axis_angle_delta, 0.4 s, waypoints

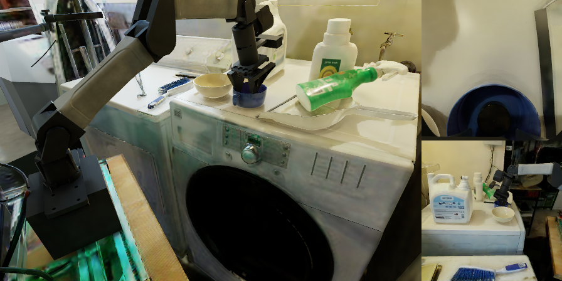R 526 75 36, 30 3 -95, 14 -99 1, 60. Camera 79 -493 329, 41 74 -54, 86 -51 -5

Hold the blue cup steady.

position: 0.9 0.0 1.9; rotation: 0.33 -0.93 0.16 3.1; gripper: 6.1
